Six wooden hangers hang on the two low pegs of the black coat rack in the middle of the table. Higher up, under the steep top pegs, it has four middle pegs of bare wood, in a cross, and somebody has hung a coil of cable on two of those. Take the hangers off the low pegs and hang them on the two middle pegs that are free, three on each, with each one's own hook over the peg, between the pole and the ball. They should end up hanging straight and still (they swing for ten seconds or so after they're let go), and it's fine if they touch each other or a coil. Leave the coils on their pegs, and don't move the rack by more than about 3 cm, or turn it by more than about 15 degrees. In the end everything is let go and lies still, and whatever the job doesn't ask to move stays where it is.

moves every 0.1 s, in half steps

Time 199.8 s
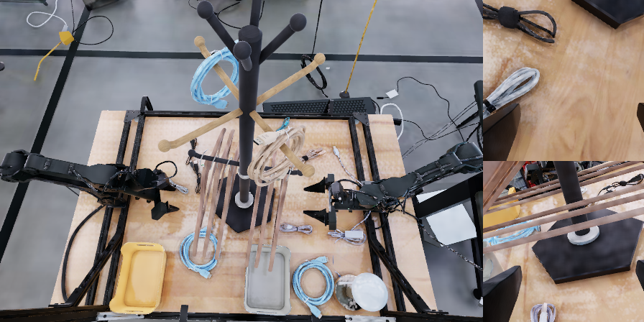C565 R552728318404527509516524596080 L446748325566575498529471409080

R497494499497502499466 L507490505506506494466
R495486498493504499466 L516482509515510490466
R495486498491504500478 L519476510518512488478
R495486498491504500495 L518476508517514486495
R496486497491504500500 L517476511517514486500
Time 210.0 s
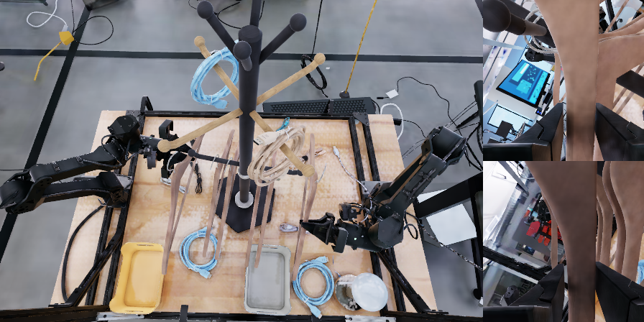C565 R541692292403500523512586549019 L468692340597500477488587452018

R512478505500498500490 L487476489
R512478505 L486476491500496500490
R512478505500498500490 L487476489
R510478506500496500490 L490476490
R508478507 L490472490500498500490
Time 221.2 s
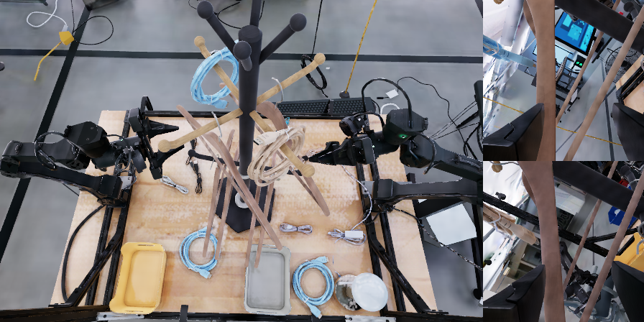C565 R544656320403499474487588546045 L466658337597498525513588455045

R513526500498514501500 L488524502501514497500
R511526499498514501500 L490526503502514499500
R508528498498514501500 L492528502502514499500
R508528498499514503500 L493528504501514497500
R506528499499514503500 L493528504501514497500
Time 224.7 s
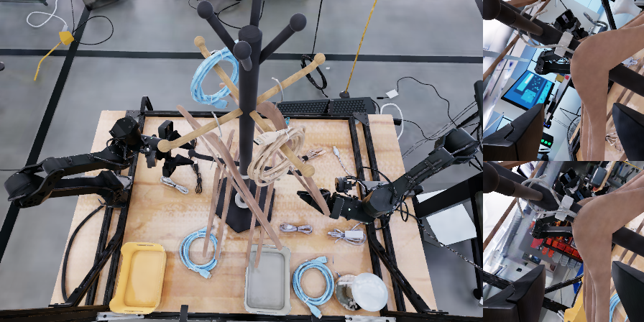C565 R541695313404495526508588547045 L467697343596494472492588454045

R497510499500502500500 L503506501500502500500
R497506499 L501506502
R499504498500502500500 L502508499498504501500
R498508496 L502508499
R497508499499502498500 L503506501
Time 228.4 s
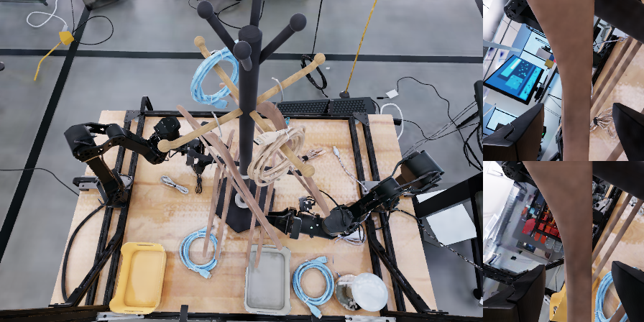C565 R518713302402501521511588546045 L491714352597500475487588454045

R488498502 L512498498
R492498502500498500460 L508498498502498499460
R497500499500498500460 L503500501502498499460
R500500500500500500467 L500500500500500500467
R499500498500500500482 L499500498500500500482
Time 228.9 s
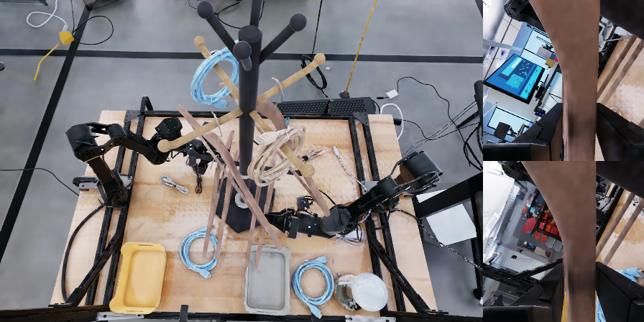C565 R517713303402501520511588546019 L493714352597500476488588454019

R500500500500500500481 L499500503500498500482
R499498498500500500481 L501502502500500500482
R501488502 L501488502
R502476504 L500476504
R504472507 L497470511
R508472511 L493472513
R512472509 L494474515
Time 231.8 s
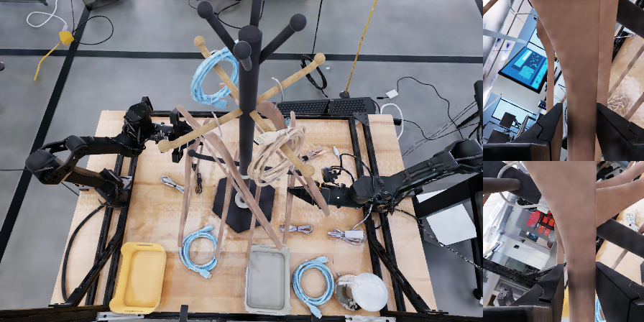C565 R535699318401502513508587549019 L472703360598500481491587451019

R517482514500494500490 L479486495498494501490
R517478514 L482482496500492500490
R516478512500496500490 L481480494500492500490
R515478510500496500490 L482480496500492500490
R514476513501496502490 L485480494500492500490
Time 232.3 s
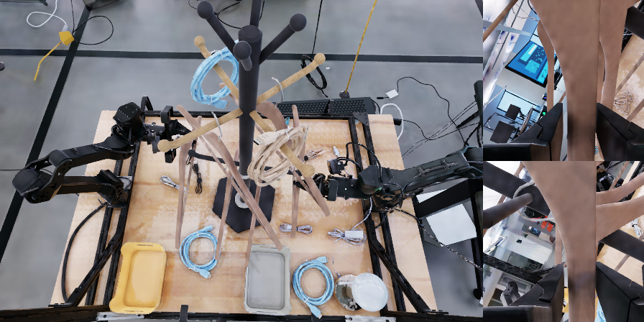C565 R539694321400502509507587549019 L467698358599500486494587451019

R513476511501494502490 L489478492498490501490
R513476511500494500490 L488476491500490500490
R513472511 L488476491500490500490
R514476509500496500490 L489478492500492500490
R512474509500496500490 L493476490500492500490
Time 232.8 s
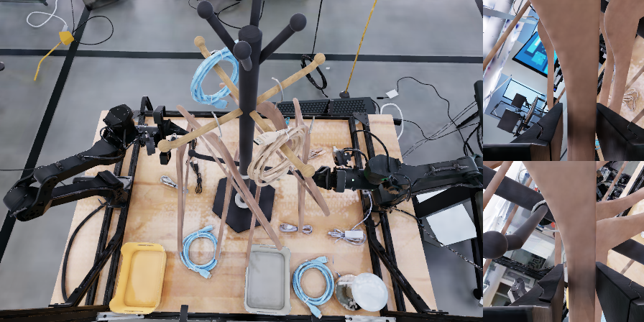C565 R542688324400502505504587549019 L464692356600500494497587450018

R509474509500494500490 L494476489500490500490
R511472508 L496476488500490500490
R511472508500494500490 L494476489500490500490
R511470508 L494474489500490500490
R509472509500494500490 L494474489500490500490
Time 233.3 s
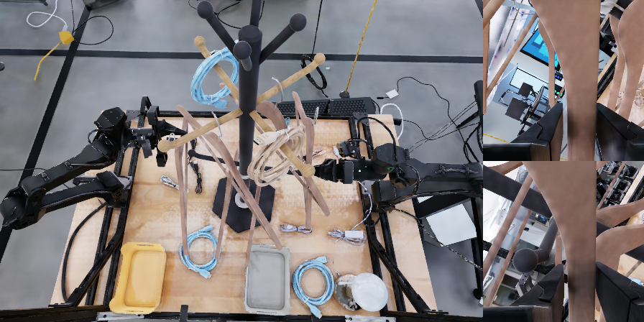C565 R545681326400502501503588548019 L463686353600500502501587450018

R508474507 L494478489500490500490
R508474507501494502490 L495476491500490500490
R507472505 L497476490500492500490
R508468507500496500490 L497474490500490500490
R507468505500494500490 L496474488500490500490
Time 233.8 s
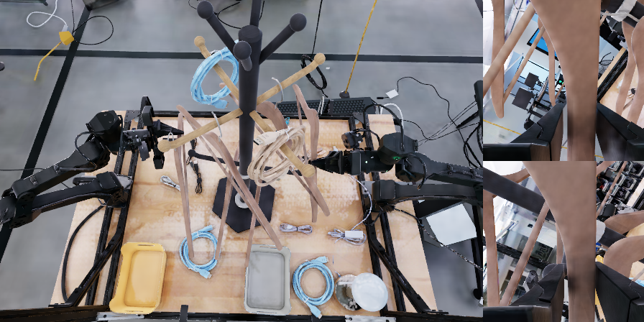C565 R547674328400502497500588548019 L462680350599501510504587451018

R506472506 L496474488499490498490
R505472504500494500490 L497476490499490498490
R506474506500496500490 L496476488500492500490
R506474506500494500490 L495474491500490500490
R503472505500494500490 L497474490500490500490
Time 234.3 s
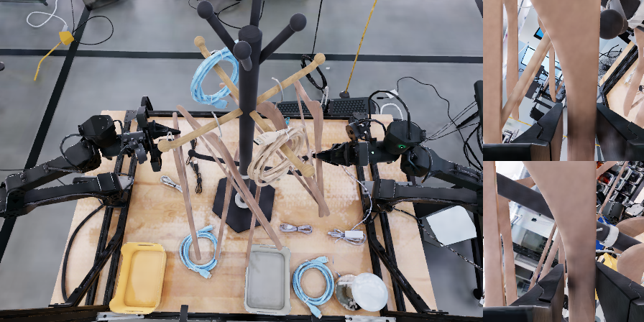C565 R548667330400501493498588548019 L462674347598501518508587452018

R503470505500494500490 L497474490500490500490
R504470503500494500490 L495474491500490500490
R503470505498496501490 L497474490500492500490
R503468505501496502490 L497472490500492500490
R504472507500494500490 L498476492500492500490
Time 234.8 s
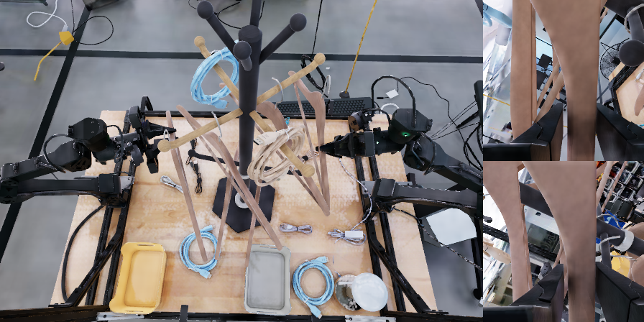C565 R549660331401501488495588547019 L460667345597500525512588453018

R501472506500494500490 L496476493500490500490
R500474504500494500490 L497476495500490500490
R500470504500494500490 L496470493499492498490
R501470506500494500490 L497472495500492500490
R500470504500494500490 L497474495500492500490
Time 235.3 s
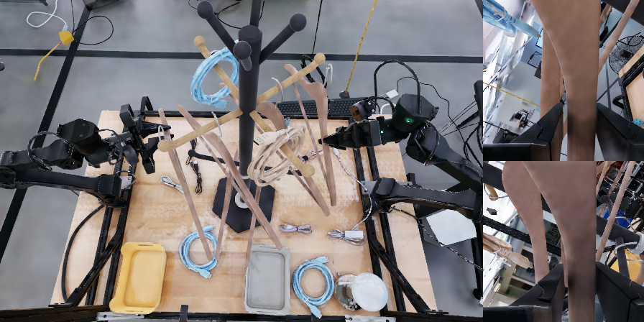C565 R549653332402501482492588546019 L459660343595499531516588455018

R500470504500494500490 L495474496500490500490
R500472504500494500490 L497476495500492500490
R498472505500492500490 L498474496500492500490
R497470504500492500490 L501474497500492500490
R497470504500492500490 L502472495498492501490
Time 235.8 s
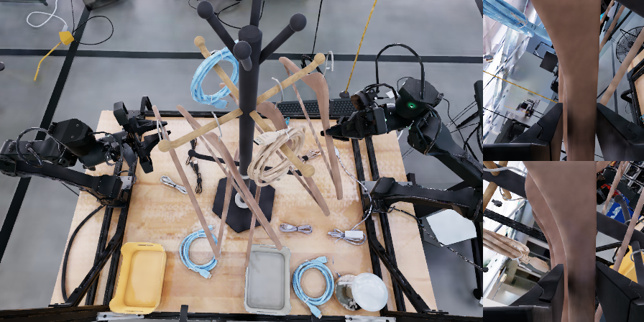C565 R549645333403501476489589545019 L458653342592499538519588456018

R496472505500492500490 L501470497498492501490
R497472506500492500490 L499472498500492500490
R495472503500488500490 L502474499500492500490
R491472505500488500490 L504474495499492498490
R491474505500488500490 L505472497499492498490
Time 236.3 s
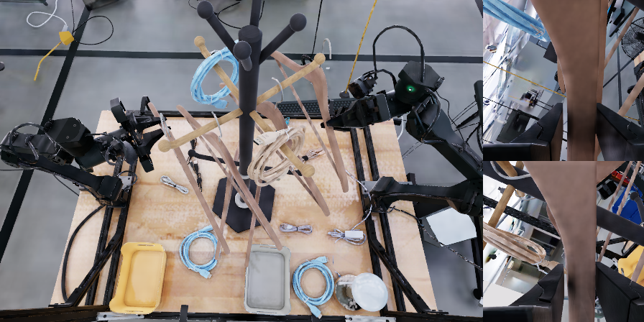C565 R547638335405500467485589543019 L460647341590500544521588458018

R486478503500484500490 L505474497500494500490
R480484502500480500490 L505474497500492500490
R476496497500480500490 L508476493500492500490
R475506491500482500490 L513478491500494500490
R477512487500486500490 L515482490500494500490
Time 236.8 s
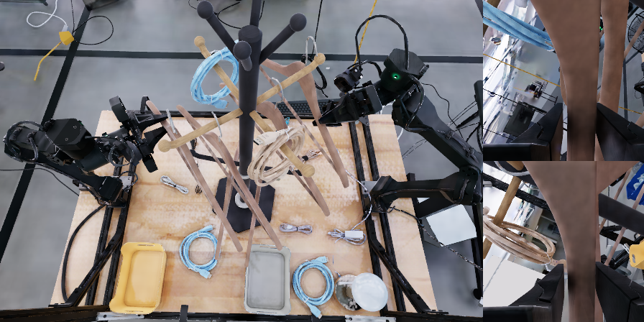C565 R542637334412500453479589540019 L463642339587500549523588459018

R481514485500488500490 L516484484
R483514482500492500490 L520492487
R485514481500494500490 L522498490500496500490
R491508487 L515500494
R493506490 L513504495
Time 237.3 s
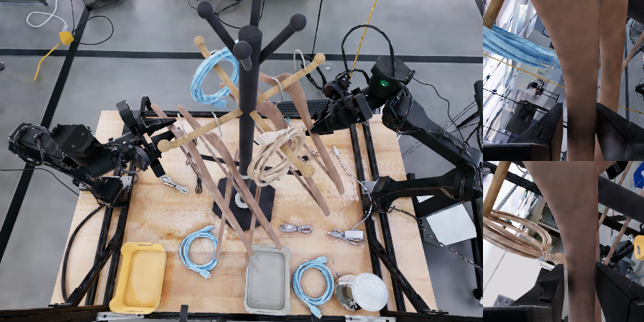C565 R538640330415500448476589539019 L467640336586500551523589460018

R492506486500498500490 L513506500
R490510485 L517510498
R492508486500498500490 L517508498
R492506489 L515508499499498498490
R493506488500498500490 L513506500
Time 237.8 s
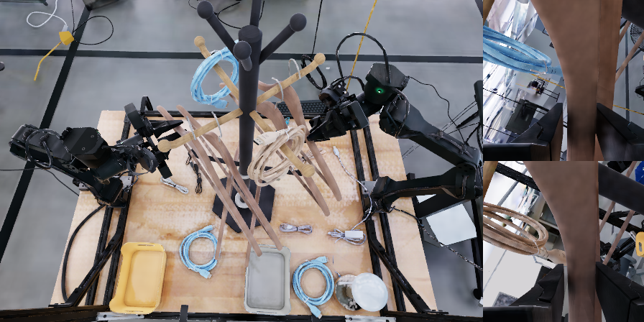C565 R536642326415500447476589538019 L471642335586500552524588460018

R495504491 L511506499
R497504490 L508506498
R497504490 L509508500
R496506493 L509508500
R497504495 L506506499
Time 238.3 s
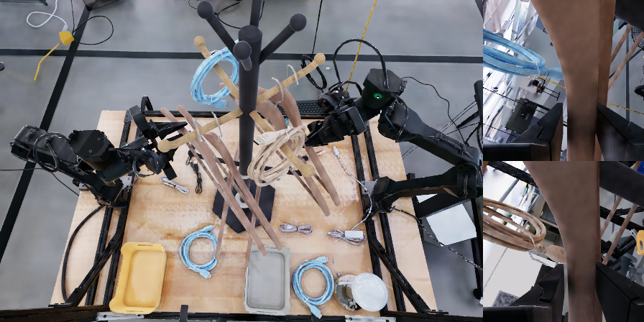C565 R535643324416500446476589538019 L473644335585500552524588460018

R497504495501498502490 L506506499
R498504492 L506506499
R498502496 L504504500
R500504496 L504506500
R501506497 L502504499
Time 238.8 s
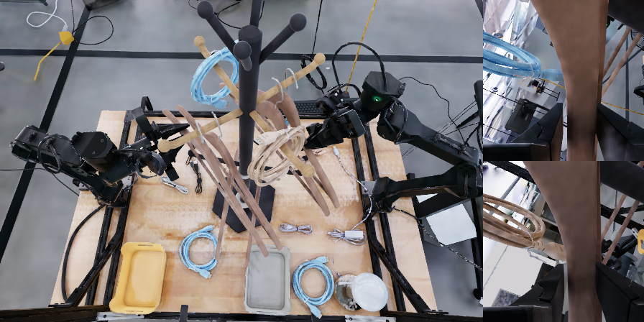C565 R535644322416500445475589538019 L474645335585500552524588460018

R500506496 L504506498
R498504496 L504506498
R501504497 L504506498500498500490
R501506497 L505506497
R500506496 L504506500
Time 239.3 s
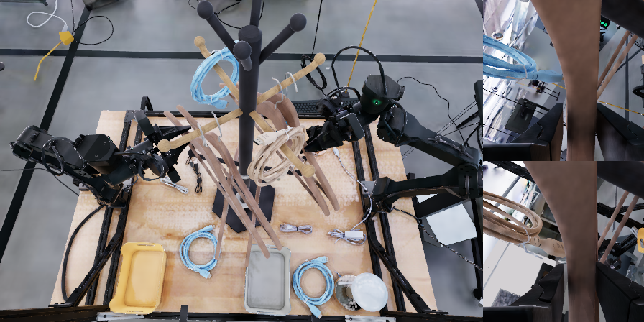C565 R535645321416500445475589538019 L475646335585500552524589460018

R500504496 L504508498
R500504496 L502508499
hold
hold
hold
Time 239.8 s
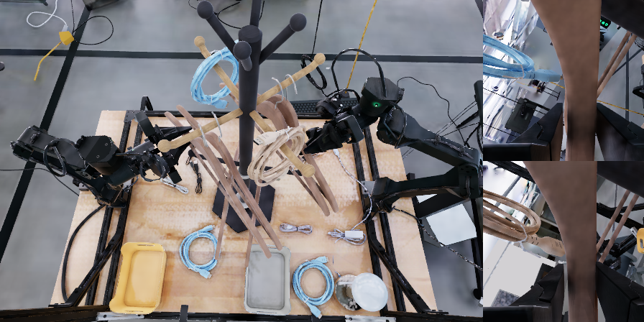C565 R535646321416500446475589538019 L475647335585500553525588460018

hold
R501500502500500500527 L501500502500500500528
R501500502500500500527 L501500502500500500528
R500500500500500500523 L500502500500500500523
R500500500500500500506 L502500499500500500505
hold
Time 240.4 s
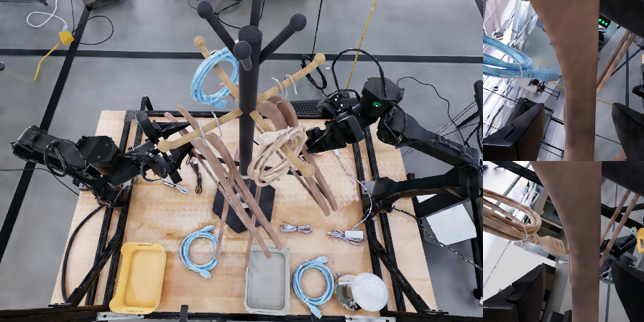C565 R535646321416500446475589539045 L475647335585500553525588460045

hold
hold
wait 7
R511502503500504500500 L488502495500504500500
R521504509500510500500 L477502492500510500500
R526504511500512500500 L474504489500512500500
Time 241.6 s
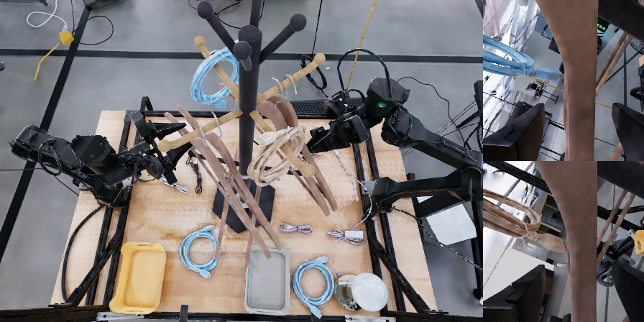C565 R538646321414500449476589540046 L472647334587500549523588459045

R525508509500514500500 L474506489499514498500
R525512509501514502500 L476514490502514499500
R524514510499514503500 L477516492502514499500
R519518506499514503500 L479518495501514497500
R517522502499516503500 L482522496500514496500
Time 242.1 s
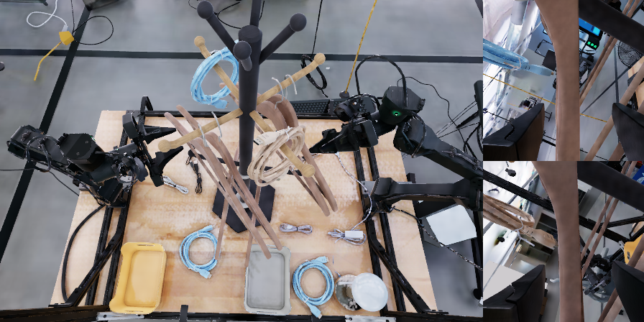C565 R543649323409499458480588542046 L467650332592498540520588457045

R515524503499516503500 L485526497501514497500
R514524501497514504500 L487526498501514497500
R509526500497512504500 L491528500501514497500
R509526500500512504500 L493530499501514497500
R509526500500512504500 L491528500501512497500
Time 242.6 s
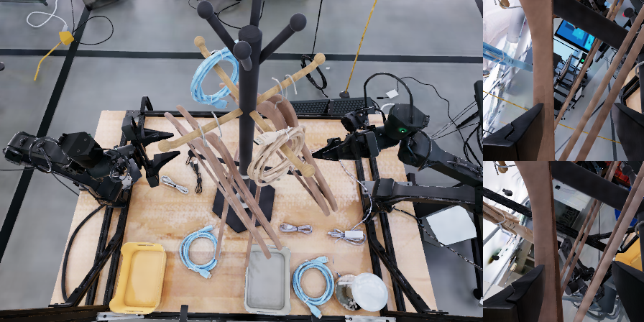C565 R546656323405496470483588544046 L463657332596496528517588455045

R507526496499512503500 L494528501501512497500
R503528496499512503500 L497530504501512497500
R503528496499512503500 L499530503501512497500
R503530496499512503500 L498528501500512496500
R503528496499512503500 L499528503500510496500
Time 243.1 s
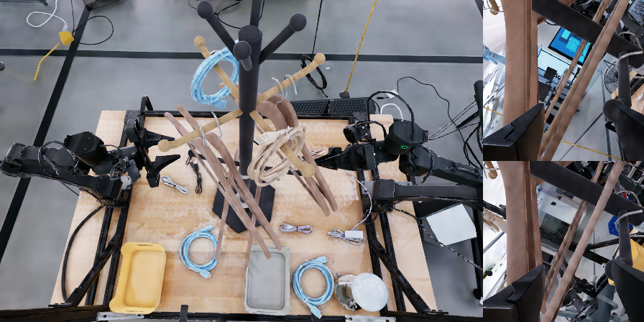C565 R547663322402494480486588546046 L463665333598493518515587454045

R501526497500512504500 L500528504501510497500
R498528496499510503500 L501528506501512497500
R497528495499510503500 L503528505501512497500
R497528495499512503500 L504530503501512497500
R497526495499512503500 L503528505499510498500
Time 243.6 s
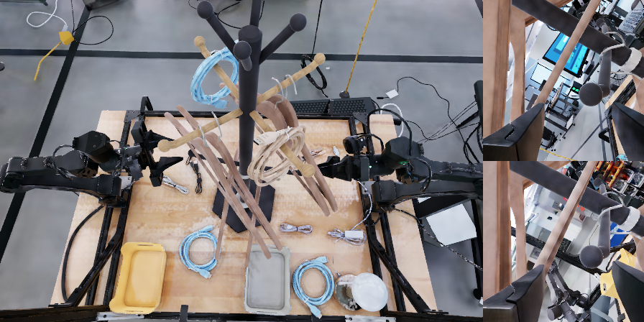C565 R547671320401492490488587547046 L463672334599491510513587452045

R494526494498510501500 L506528506500510500500
R494524497499510503500 L507526505502512499500
R491526496499512503500 L508530507502512499500
R492528493498512501500 L507528505502512499500
R493526495498512501500 L507528505500510500500
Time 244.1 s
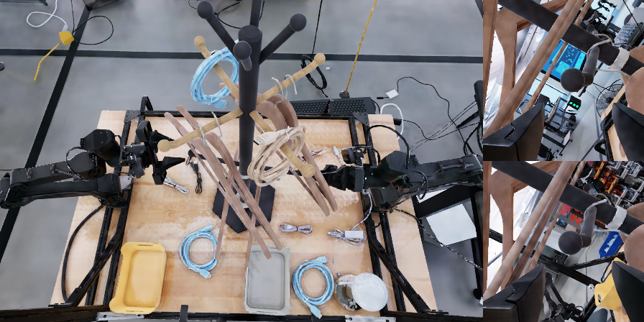C565 R546676319401489499490587548046 L464677336599488500511587452045

R491524496500510500500 L510526506500510500500
R488524495500510500500 L513528507500510500500
R485526494499510498500 L513528507503512501500
R485524494497510499500 L514526504503512501500
R486526496498512501500 L515526506501512502500
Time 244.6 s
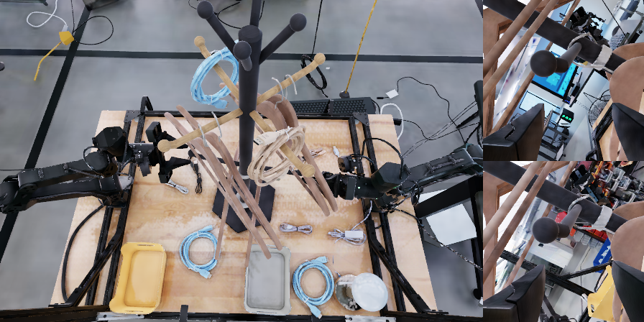C565 R543682317401489507494587548046 L467684338599489491505588452045

R488524495500510500500 L513526507500510500500
R486524496499510498500 L513526507501510502500
R483526493498510496500 L515524503501510502500
R485522494497510499500 L515524503502510504500
R486520496499510498500 L514522504501510502500
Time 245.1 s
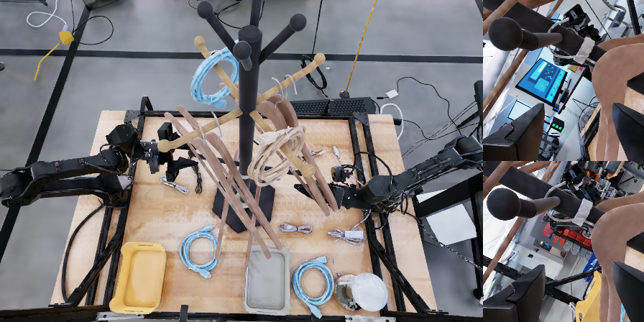C565 R538689316402492516501588548046 L471690339598491483499587451045

R487518498499508498500 L514522504501508502500
R487516498499506498500 L513520502501508502500
R489516497499506498500 L510516501501508502500
R491514496 L508514502501506502500
R492512498500506500500 L508512502
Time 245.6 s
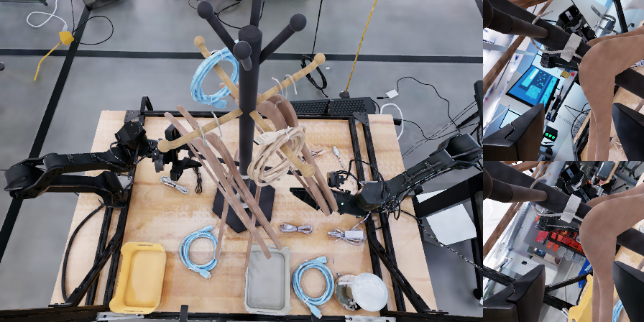C565 R536693315403494521505588548046 L474695340597493477495588452045

R494510501 L506510503501504502500
R494508501499504498500 L505510502
R496510500 L505510502501504502500
R495508498499504498500 L506510499
R495508498 L506510499503504501500
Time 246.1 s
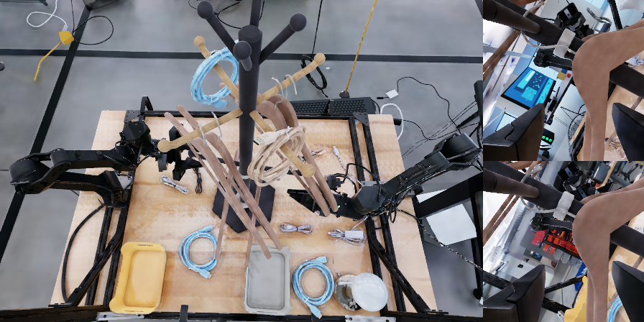C565 R534696314403495524507588548046 L475697340596494474493588453045

R495506498498504501500 L504508500
R495506498 L504506500500504500500
R496504500500502500500 L504506503
R496506502 L504506503500502500500
R496504500499504498500 L504506500501504502500
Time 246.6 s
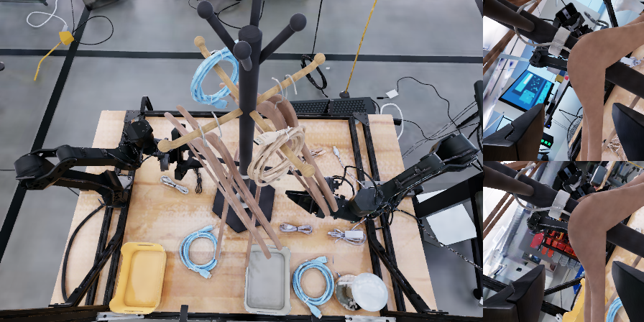C565 R533697314404495526508588547046 L476698341596494472492588453045

R497504499 L504506498
R496504497 L503502501
R496506500 L503506501501502502500
R496506500500502500500 L504506500
R496504500 L504506500500504500500
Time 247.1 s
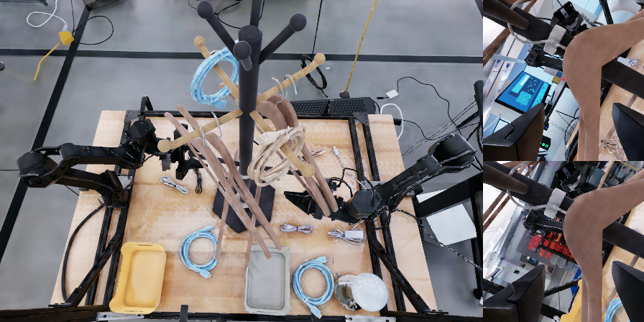C565 R532699314404495528509588547046 L477700341595495470490588454045

R497504499499504498500 L503506501
R497504499 L503502501
hold
hold
hold
